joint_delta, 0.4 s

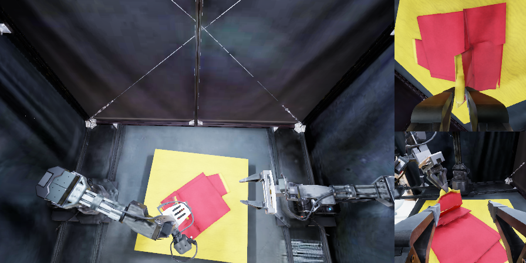R joints 0 -56 68 1 -15 1, -1 -171 315, 1 100 3, 100 -1 -3, 63. L joints -21 5 -1 24 79 32, -60 60 232, 33 -24 -91, -49 78 -39, 11. Camera -170 5 1137, 44 -1 -90, 2 -100 2

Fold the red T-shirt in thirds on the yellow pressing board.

L268431657675542193489
